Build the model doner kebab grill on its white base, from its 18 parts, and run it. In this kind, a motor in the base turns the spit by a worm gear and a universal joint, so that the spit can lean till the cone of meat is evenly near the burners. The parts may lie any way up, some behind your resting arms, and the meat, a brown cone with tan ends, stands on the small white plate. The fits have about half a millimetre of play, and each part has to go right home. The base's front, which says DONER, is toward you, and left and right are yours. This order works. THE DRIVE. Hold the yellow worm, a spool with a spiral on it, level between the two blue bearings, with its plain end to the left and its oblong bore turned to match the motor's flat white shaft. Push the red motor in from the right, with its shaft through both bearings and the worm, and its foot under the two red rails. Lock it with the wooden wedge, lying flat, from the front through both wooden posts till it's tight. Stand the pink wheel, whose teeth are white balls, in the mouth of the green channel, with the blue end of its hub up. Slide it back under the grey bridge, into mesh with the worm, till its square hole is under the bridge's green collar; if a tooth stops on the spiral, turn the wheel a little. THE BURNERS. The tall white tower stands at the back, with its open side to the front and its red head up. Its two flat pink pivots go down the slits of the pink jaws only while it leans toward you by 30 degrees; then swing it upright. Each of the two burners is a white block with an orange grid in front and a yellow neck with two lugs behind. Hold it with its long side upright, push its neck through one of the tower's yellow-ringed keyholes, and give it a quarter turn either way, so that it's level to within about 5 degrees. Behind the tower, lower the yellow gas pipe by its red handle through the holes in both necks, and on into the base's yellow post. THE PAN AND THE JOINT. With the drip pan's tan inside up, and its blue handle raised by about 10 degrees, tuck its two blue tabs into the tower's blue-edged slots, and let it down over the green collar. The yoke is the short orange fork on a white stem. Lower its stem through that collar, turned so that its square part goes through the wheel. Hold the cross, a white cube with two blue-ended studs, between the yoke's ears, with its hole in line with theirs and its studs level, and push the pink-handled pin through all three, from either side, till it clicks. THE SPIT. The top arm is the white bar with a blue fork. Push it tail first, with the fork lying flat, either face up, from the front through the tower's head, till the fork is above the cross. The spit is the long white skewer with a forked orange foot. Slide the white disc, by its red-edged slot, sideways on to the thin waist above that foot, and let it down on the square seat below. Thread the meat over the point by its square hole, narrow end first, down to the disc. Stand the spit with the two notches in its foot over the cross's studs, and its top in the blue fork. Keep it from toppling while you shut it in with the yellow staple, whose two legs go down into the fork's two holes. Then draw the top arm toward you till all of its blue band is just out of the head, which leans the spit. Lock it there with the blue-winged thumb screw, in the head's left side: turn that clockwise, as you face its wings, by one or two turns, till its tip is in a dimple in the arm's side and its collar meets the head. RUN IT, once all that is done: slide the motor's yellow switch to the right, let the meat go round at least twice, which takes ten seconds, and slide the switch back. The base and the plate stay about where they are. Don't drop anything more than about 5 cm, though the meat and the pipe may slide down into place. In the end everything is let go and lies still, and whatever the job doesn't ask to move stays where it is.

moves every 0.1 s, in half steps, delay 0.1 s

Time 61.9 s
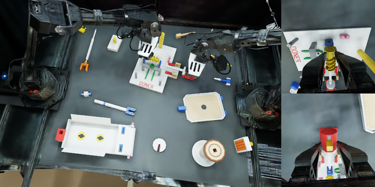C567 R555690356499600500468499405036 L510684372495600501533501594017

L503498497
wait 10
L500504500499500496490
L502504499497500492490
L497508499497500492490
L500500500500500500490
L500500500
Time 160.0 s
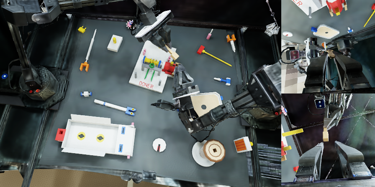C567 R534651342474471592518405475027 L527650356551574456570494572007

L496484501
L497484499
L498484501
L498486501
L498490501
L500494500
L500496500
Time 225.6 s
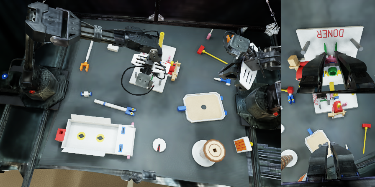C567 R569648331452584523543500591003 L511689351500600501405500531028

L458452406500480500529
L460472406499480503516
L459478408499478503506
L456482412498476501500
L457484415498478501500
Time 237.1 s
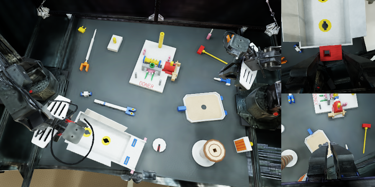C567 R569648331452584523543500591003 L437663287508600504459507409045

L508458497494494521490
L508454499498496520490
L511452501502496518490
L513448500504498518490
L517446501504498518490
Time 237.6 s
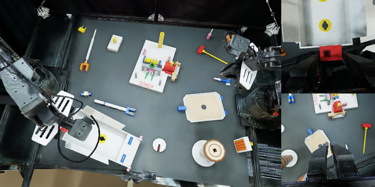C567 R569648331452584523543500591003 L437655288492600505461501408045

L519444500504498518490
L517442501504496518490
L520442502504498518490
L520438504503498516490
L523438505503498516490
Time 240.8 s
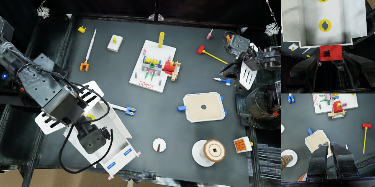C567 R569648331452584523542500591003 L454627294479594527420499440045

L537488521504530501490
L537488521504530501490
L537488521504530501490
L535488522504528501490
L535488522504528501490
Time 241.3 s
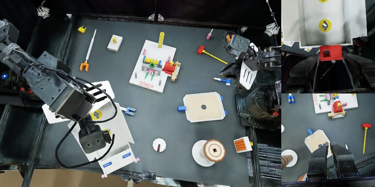C567 R569648331452584523542500591003 L462624298485593533408499462045

L535488522506528500490
L537486523508530497490
L535486524508530499490
L536486526510528499490
L539486527511528496490
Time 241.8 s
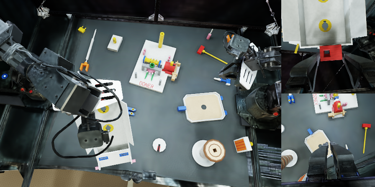C567 R569648331452584523542500591003 L469621303493591540401499485045

L541486528512526498490
L541484528511526496490
L541482528513526496490
L539484529514528497490
L541482528516528497490
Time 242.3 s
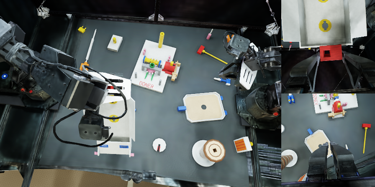C567 R569648331452584523542500591003 L477618309504588548400500508045

L542482530516526497490
L542482530517526494490
L543482534519524494490
L543482534521522493490
L543480540525518492490
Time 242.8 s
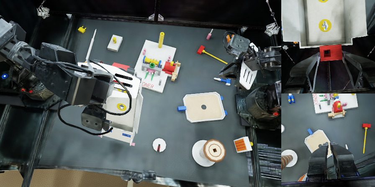C567 R569648331452584523542500591003 L487614315517582555404500530045

L544482542528516490490
L543482540530512488490
L543482540532510487490
L541482541532508489490
L541482541532508489490
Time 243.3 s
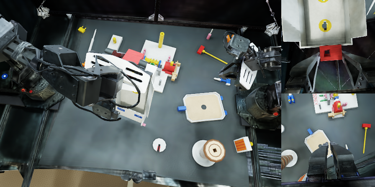C567 R569648331452584523542500591003 L496609322530568567408501540045

L543486540534504489490
L543488540534502489490
L541492539536498488490
L541492541536496488490
L539492540534494489490
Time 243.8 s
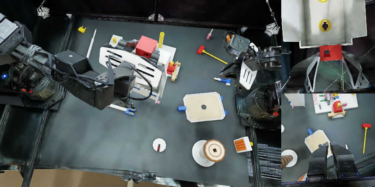C567 R569648331452584523542500591003 L505606330536549579409499542045

L536494539534494487490
L534498539534494489490
L532500538535494490490
L530502534534494493490
L528506533534494495490
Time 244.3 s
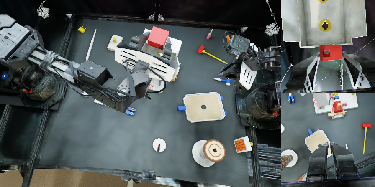C567 R569648331452584523542500591003 L513606338535528589407497538045

L525508530533496497490
L520506529532496500490
L513502519523498501490
L510502516520500502490
L510502511520500502490
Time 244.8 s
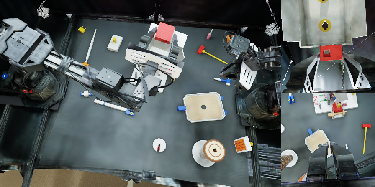C567 R569648331452584523542500591003 L518609344532512594406490533045

L508502512520500502490
L508504512518500504490
L506504513519500506490
L505502509516500505490
L504500507515502508490
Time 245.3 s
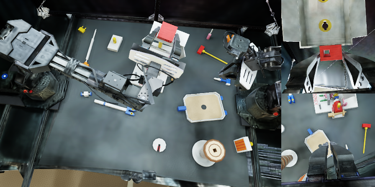C567 R569648331452584523542500591003 L520611346532504595407484532045

L504498507516502509490
L504498505513502508490
L501496504509500503490
L500492500509500501490
L498492501506502500490
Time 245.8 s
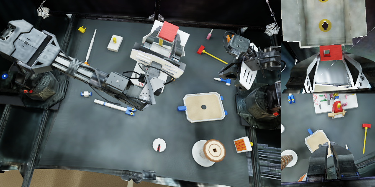C567 R569648331452584523542500591003 L521612347532501595408478531045

L498492501506502500490
L498490501506502500490
L498490501
L496494501
L496494501
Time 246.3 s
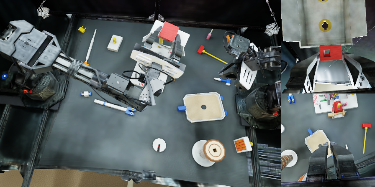C567 R569648331452584523542500591003 L521612347532499595408477531045

L496492501
L498492501
L498496501
hold
hold
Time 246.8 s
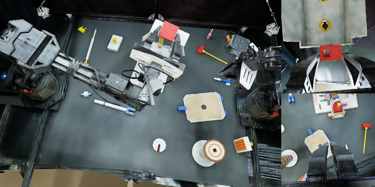C567 R569648331452584523542500591003 L521611347533498595408477531045

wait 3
L496510501499498498490
L492522503499498496490
L492532503
L492534503499498498490
L494526502
L496526501
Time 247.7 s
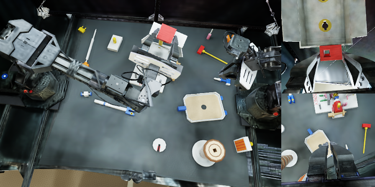C567 R569648331452584523542500591003 L519615348532498595407479531045

L497526499
L497528499500498500490
L500522500
L500526500
L502530499
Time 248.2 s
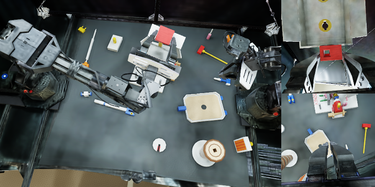C567 R569648331452584523542500591003 L518617348532498595407481531045

L502534499
L502534499
L502526499
L502524499
L502520499
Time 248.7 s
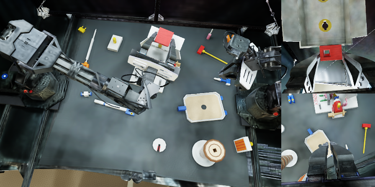C567 R569648331452584523542500591003 L518619348532497595407481531045

L504522499
L504520499
L504520499
L502514499
L500506500
L500504500
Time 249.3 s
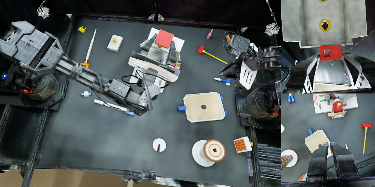C567 R569648331452584523542500591003 L519621348531498595407480530045

hold
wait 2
L494504502499502498490
L493508504499502496490
L491504503
L489498504498500494490
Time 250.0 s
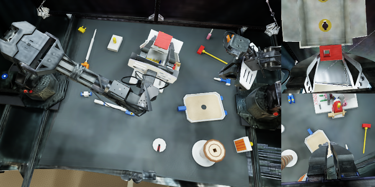C567 R569648331452584523542500591003 L518623348531497595407480530045

L485498505497500492490
L485494505497500492490
L489488504498500494490
L492486501
L494484500
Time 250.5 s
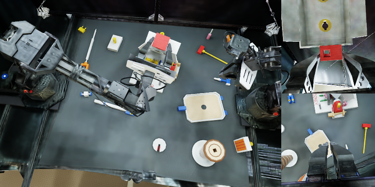C567 R569648331452584523542500591003 L517626349531497595406482530045

L494482500
L496488501
L498494501
L499496498
hold
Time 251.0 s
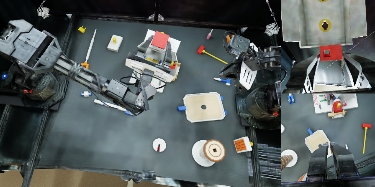C567 R569648331452584523542500591003 L516624349531497595406484530045

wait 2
L497502499499502498490
L494504502501502496490
L491508503
L492510503501502496490
L494506502498502494490
L496506501498500494490
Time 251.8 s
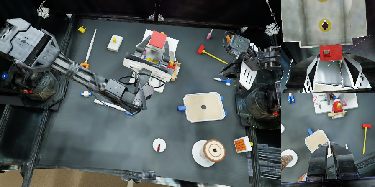C567 R569648331452584523542500591003 L514624350531497595406487531045

L496508499498500494490
L496508501498500494490
L494508502
L496508501
L494510500499502496490
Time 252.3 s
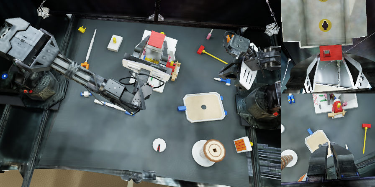C567 R569648331452584523542500591003 L513625351531497595405491530045

L494510502
L494512500499502496490
L494514502
L494516502499500498490
L494518502
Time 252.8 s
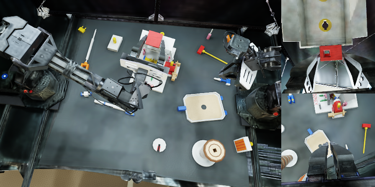C567 R569648331452584523542500591003 L511625351531496595405494531045

L492522503497500499490
L491526503
L494524502
L494526502497500499490
L492528503
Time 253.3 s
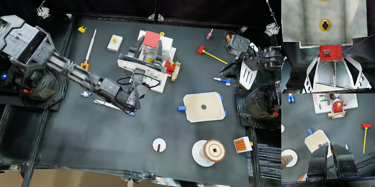C567 R569648331452584523542500591003 L509626352531496595405497531045

L494526502
L497524503
L498524501
L499526503
L500524500
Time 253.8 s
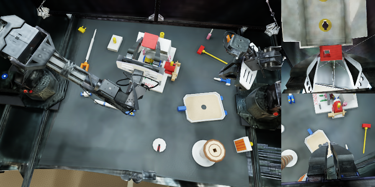C567 R569648331452584523542500591003 L508628352531496595405499531045

L502522499
L504520499
L504522499
L504520499
L502522499
L502516499
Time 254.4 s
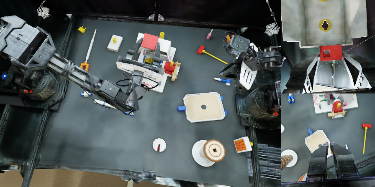C567 R569648331452584523542500591003 L508630352531496595405499531045

L500514500
L501514502
L500500500500500500490
L500500500
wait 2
L504496507494500502490
L509486514491502503490
L513480521488502502490
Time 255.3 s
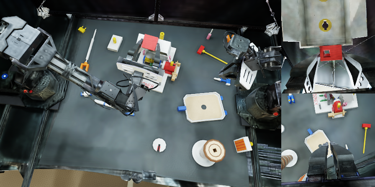C567 R569648331452584523542500591003 L508630352531496595405499531045

L513480527486500503490
L514480529486500503490
L515480531484502503490
L516478537482502504490
L517478539482502504490
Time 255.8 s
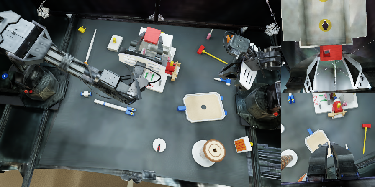C567 R569648331452584523542500591003 L510627357531506595405498531045

L518480540482502504490
L518482542480500504490
L518484547479500507490
L518486547479500507490
L516488547479500507490
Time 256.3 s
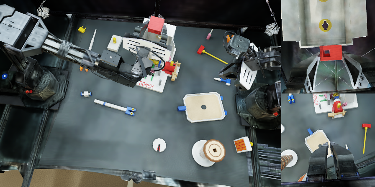C567 R569648331452584523542500591003 L514625366531519593405498531045

L516492547479500507490
L516492547479500507490
L516494547479500507490
L515498544481502506490
L515498539483502506490
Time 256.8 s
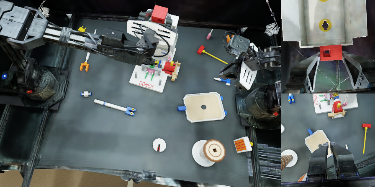C567 R569648331452584523542500591003 L517623376529534589405499532045

L510498528487500504490
L510500522489500504490
L510502522491500503490
L509500520491500503490
L507500515492500503490
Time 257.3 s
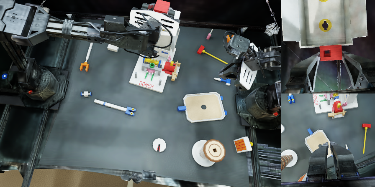C567 R569648331452584523542500591003 L518623382528542586405499532045

L507500515492500503490
L507500515492500503490
L506500513492500503490
L506502513494500502490
L506502513494502502490
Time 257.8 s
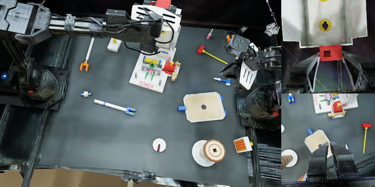C567 R569648331452584523542500591003 L519623385528546584405499532045

L505500509
L503500509
L505502503
hold
hold
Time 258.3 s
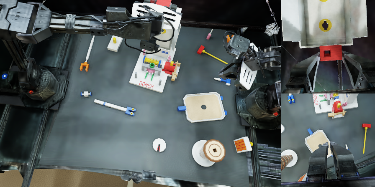C567 R569648331452584523542500591003 L520624386528547584405499532045

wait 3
L503500501499500503514
L502498499498500501513
L502498499498500501510
L500484500
L501486502
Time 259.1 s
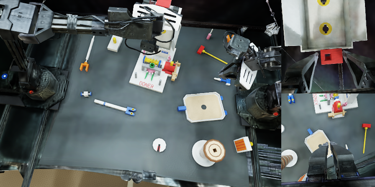C567 R569648331452584523542500591003 L520626386527550583405498532056

L501488502
L500490500
L500492500
L498496501
L499496503
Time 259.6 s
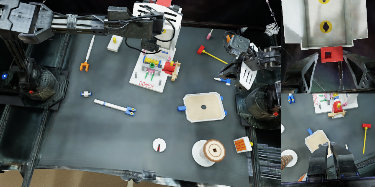C567 R569648331452584523542500591003 L520624386527549583405498532056

L498496501
hold
hold
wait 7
R501508485491504499538 L488488477499500496500
R505514471482510497538 L476472453496498493500
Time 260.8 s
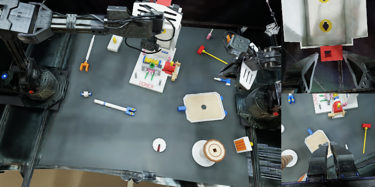C567 R569648331452585523543500590009 L520623386527549583405499532056

R504514467482510497524 L475472445494500494500
R509522457477512495505 L478484442487500485500
R511528446470516493500 L477494451480496477500
R517532437468520492500 L474500460476492472500
R521534436466522488500 L474502460475492470500
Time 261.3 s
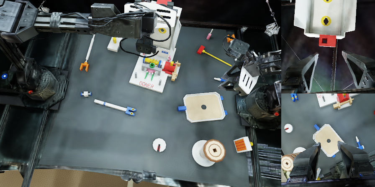C567 R570651322455588513554515583040 L514616378531552580405514528056

R526534434466522486500 L475506458473492471500
R529534435467524484500 L476506460472492472500
R533532436468524481500 L475508458472492472500
R535530435470524480500 L476510460472492473500
R538530439473524477500 L477512457472492473500
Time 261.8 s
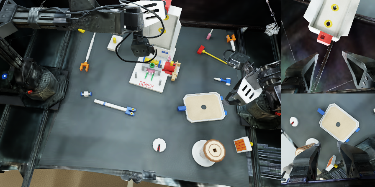C567 R575656309465594498571528564040 L508614371539558572411543514056

R540528438473524477500 L478514459470490474500
R544528443477524474500 L475514458468490475500
R547526444478524472500 L473516458468490475500
R550524447480524471500 L471516459468490475500
R554524448482526470500 L473516456469490477500
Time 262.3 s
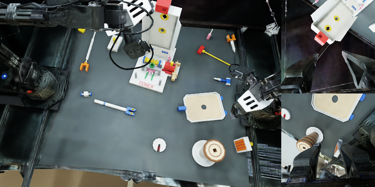C567 R583661296479597485588525541040 L501612364547562563423564494056

R556524452484526470500 L473518456468490479500
R558526453485524467500 L473518456465490478500
R556522458487524468500 L473520456465488478500
R557520462491522467500 L472522455466488480500
R546536468494516477500 L473524456465490482500
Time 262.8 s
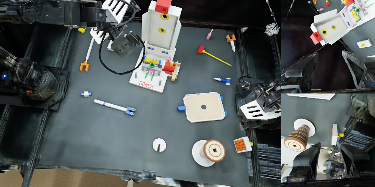C567 R593664286495597476598509518040 L494611357554566552440574469056

R533554474499508484500 L472524455465490482500
R520544485499502490500 L473524456463488483500
R513524494500500494500 L473526456463488485500
R508512499 L473528456464490487500
R506508500 L473528456462488487500
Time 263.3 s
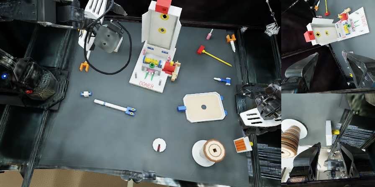C567 R598670282502597474599502513040 L486611350562568540458571444056

R509508501 L474528454462488487500
R509508501 L475532456463488489500
R506506500 L473536458461488492500
R504504501 L472542461462488494500
L472556467462484500500
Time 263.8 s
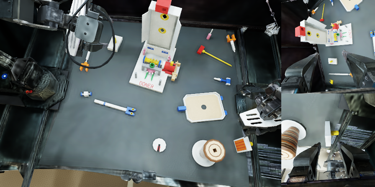C567 R598671282503597474599500512040 L478613343567569528475556421056

L472566473463482502500
L472580480465478508500
L470588487466474511500
L470592493468472513500
L470592498468472513500
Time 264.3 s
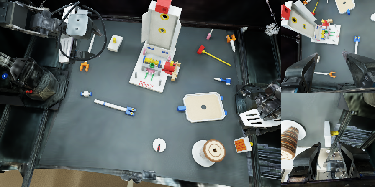C567 R599671282503597474599500512040 L469623340565574519491532406056

L468592498471472514500
L470588498473472513500
L480568496481480513500
L484562495485484511500
L484558495485484511500
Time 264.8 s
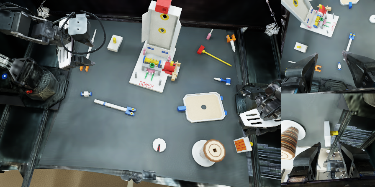C567 R599671282504597474599500513040 L462635340559579516510512401056

L484558495485484513500
L490550495489488512500
L491546497491490511500
L492542496492492509500
L494540496493492511500
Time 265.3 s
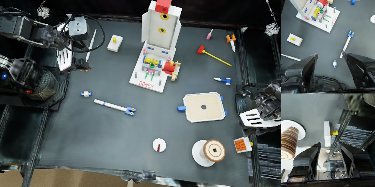C567 R599672282504597474599500513040 L459641340556582514519504402056

L496536495495494510500
L495536497495494510500
L495534497495494510500
L495534497495494510500
L496532495494496508500
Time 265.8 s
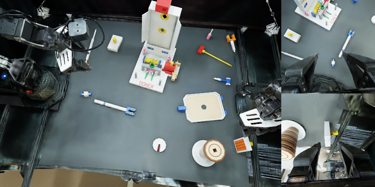C567 R599672282504597474599500513040 L457644340554583513524500403056

L499530496497498509500
L501526496499498509500
L501524497499498509500
L503524497499500509500
L503524497501500508500
